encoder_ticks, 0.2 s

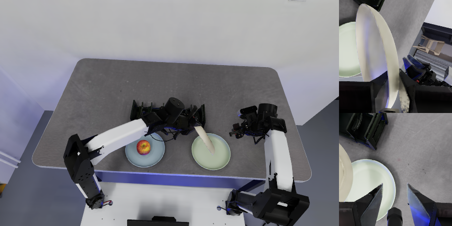R joints -11 73 67 -59 -19 -28, 299 -308 165, 42 24 -87, 36 -93 -8, 36. L joints -51 98 84 -20 17 -91, 277 -127 225, 24 -79 -57, 39 -46 80, 9. Camera -112 -10 913, 54 1 -84, 4 -100 1
1924,2880,2809,1378,1832,1725,36,1465,3168,3001,1817,2238,1018,9

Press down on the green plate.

1787,3080,2910,1292,1690,1462,36,1353,3180,2850,2125,2058,1022,0
